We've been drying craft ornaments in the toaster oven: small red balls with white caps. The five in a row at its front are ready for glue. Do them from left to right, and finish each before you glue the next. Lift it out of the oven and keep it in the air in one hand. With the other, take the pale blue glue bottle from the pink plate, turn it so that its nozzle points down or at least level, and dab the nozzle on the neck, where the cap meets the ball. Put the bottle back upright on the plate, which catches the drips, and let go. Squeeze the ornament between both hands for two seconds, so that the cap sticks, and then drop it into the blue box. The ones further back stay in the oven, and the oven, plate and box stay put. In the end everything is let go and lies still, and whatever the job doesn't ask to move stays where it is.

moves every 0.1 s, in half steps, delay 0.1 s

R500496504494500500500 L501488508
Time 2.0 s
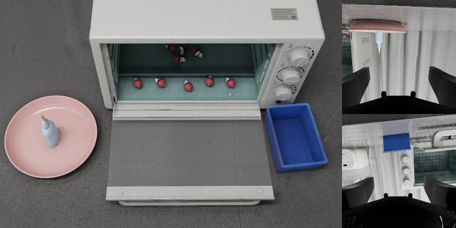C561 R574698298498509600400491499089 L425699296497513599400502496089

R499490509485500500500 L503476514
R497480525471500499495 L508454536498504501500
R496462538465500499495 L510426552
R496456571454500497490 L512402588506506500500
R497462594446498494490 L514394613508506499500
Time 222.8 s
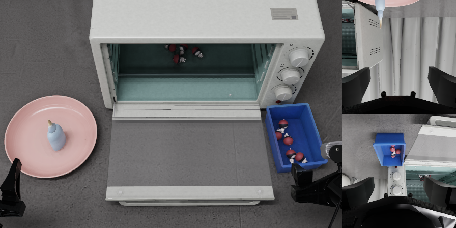C561 R570678321488568572401497485088 L430675322511516598401500511087

R519498520506504493500 L490508502
R519498520504504494500 L491508504
R519498520504504494500 L491508504
R519498520504504494500 L490508502
R519498520506504493500 L490506502
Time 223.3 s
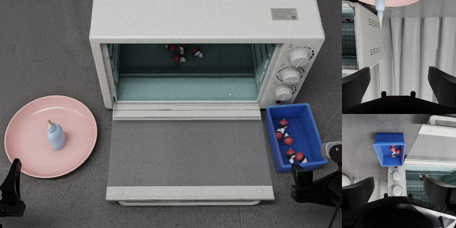C561 R570678321488568572401497485088 L430675322511516598401500511087

done
